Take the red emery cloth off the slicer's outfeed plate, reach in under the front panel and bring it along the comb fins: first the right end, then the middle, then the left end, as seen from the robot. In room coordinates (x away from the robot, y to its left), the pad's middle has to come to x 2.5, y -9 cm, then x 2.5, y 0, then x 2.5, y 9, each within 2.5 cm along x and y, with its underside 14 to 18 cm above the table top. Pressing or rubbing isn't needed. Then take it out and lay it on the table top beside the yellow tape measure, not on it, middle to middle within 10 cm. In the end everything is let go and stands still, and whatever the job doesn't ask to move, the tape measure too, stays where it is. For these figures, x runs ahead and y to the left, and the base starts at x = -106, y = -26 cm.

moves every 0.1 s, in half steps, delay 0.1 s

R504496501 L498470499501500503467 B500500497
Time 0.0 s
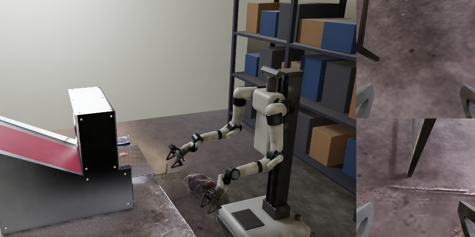C520 R484770771426565483462480590089e598716805 L535772642438568461466521592089e640717694

R510496502 L498440493501498503467
R510496502 L498444495501498503480
R515502506 L502444490501498503500
R519502507 L503436493504498501500
R516496508 L500424489503498503500
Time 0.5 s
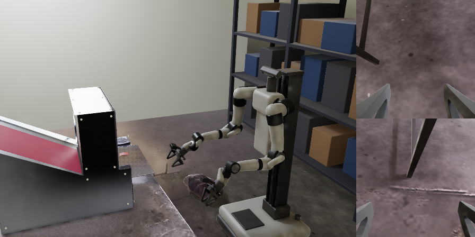C520 R486767771426565483462480590089e599717806 L535759643436567463465518592055e641716693

R518494509e523510500 L499424491503498503500
R519494511e526512499 L498422493503500503500e493498497
R522496508 L498422493500500504500e490496498
R525494503 L498422489500498504500
R523490507 L496424492503496503500
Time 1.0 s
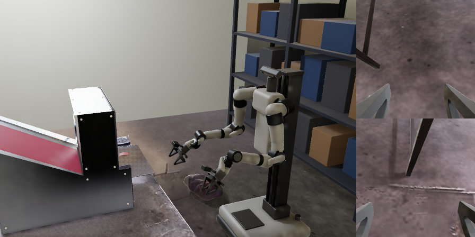C520 R490763773426565483462480590089e604718808 L534741641434566464464515592055e640716691

R522490510 L496420492502498505500
R524492511 L494418498502498505500
R524492509 L498420495503498503500
R524490511 L496420492502498505500
R526488512 L494418493502500505500
